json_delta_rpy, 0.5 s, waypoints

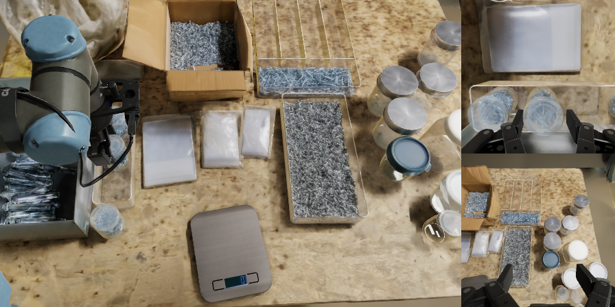R 375 -356 436, 49 1 -87, 0 -100 -1, 88. L 462 219 72, 0 0 -100, -100 -7 0, 62. Camera 82 4 747, 46 -5 -88, -6 -100 2

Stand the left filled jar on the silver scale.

{"left": {"position": {"x": -19.2, "y": -0.6, "z": 50.2}, "rotation": {"roll": 0.0, "pitch": 0.2, "yaw": 0.0}, "grip": 0.92}}
